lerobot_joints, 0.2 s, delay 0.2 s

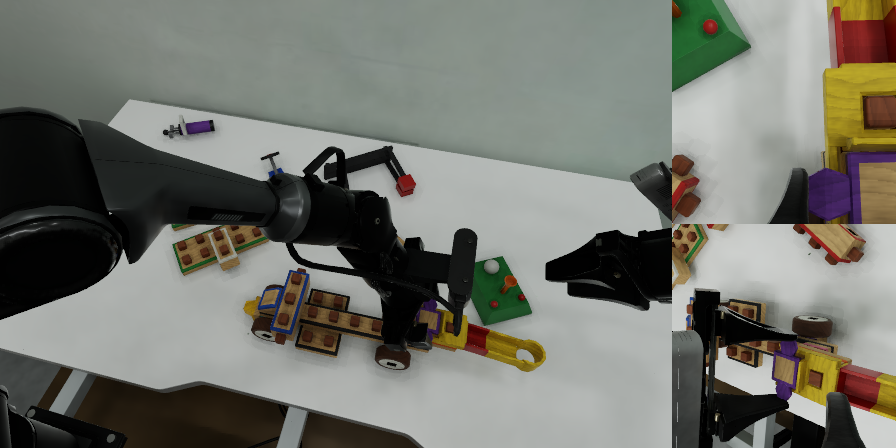R joints -14 95 -51 47 63 -45, 289 -234 225, 14 63 -76, 9 -78 -62, 41. L joints -46 121 -74 -40 32 77, 252 -95 127, -3 -49 -87, -100 6 0, 63. Camera 21 -22 643, 56 12 -82, 21 -98 0
{"right_j1.pos": -14.0, "right_j2.pos": 94.6, "right_j3.pos": -51.4, "right_j4.pos": 47.2, "right_j5.pos": 63.3, "right_j6.pos": -45.2, "right_grip.pos": 41, "left_j1.pos": -45.8, "left_j2.pos": 120.9, "left_j3.pos": -74.0, "left_j4.pos": -40.0, "left_j5.pos": 31.9, "left_j6.pos": 77.0, "left_grip.pos": 63}

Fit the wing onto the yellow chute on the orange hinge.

{"right_j1.pos": -14.0, "right_j2.pos": 94.6, "right_j3.pos": -51.4, "right_j4.pos": 47.2, "right_j5.pos": 63.3, "right_j6.pos": -45.2, "right_grip.pos": 42, "left_j1.pos": -45.8, "left_j2.pos": 120.9, "left_j3.pos": -74.0, "left_j4.pos": -40.0, "left_j5.pos": 31.9, "left_j6.pos": 77.1, "left_grip.pos": 28}
